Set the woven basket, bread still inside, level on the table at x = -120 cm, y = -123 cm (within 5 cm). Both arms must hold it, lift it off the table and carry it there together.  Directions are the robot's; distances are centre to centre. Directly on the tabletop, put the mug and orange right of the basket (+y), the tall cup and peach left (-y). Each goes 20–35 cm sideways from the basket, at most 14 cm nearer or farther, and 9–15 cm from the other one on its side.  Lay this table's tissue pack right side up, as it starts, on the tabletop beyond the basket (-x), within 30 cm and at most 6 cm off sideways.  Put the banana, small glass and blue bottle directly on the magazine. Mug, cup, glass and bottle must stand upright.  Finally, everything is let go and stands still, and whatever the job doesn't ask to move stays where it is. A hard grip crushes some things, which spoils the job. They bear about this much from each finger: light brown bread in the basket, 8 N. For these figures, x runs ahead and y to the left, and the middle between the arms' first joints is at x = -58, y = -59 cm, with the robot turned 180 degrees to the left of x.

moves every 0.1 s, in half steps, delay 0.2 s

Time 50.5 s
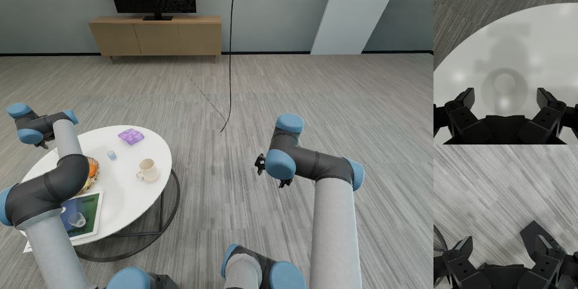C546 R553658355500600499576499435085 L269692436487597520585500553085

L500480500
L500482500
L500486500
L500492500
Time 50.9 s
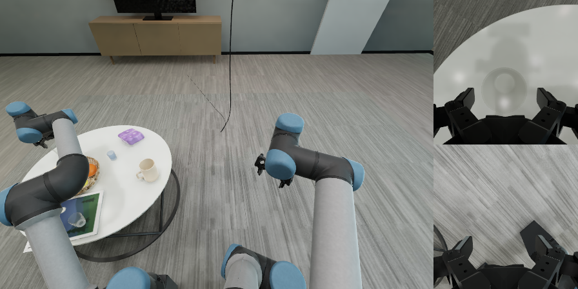C546 R553658355500600499576499435085 L269690436487597520585500553085

hold
hold
hold
L500504500
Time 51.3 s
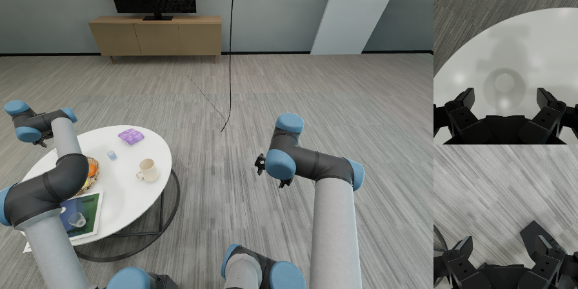C546 R553658355500600499576499435085 L269688436487597521585500553085

L500504500
L500504500
L500504500
L500504500
L500504500
L500504500
L500504500
L499504502
L500504500
L500504500
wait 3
L503504499498504499500
L512502497497510501500
L527502492493522501500
L547500488490536502500
L566494479488550503500
L585490470485564504500
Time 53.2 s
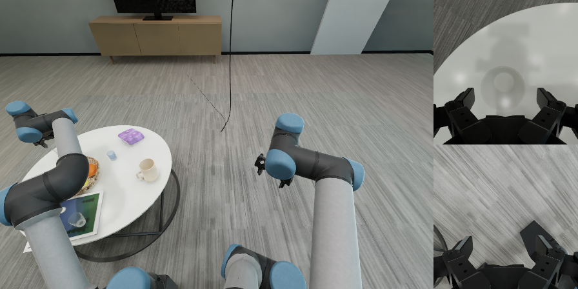C546 R553658355500600499576499435085 L271690436488597519587501549085

L603490458483576504500
L617492446481586505500
L629494434481594505500
L637498422481598503500
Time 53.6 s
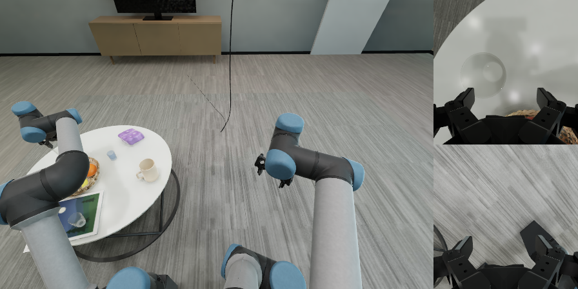C546 R553658355500600499576499435085 L282691432492599515597505523085

L641500411481600503500
L643504403482600501500
L641508398483596499500
L633510395484592497500
